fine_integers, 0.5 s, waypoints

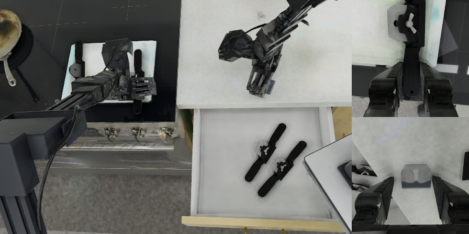R 322 -270 13, -1 -1 -100, 63 -78 0, 56. L 454 60 28, 26 -11 -96, -38 -93 0, 23. Camera 2 3 850, 39 -2 -92, -42 -90 -16
32188,-26953,1267,29584,10410,-240,5630,45418,6020,2826,29997,-5860,4233,2346

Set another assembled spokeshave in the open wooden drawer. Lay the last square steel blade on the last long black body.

32817,-27024,667,29486,10674,7,4004,45237,6104,6426,29927,-5813,4393,1170
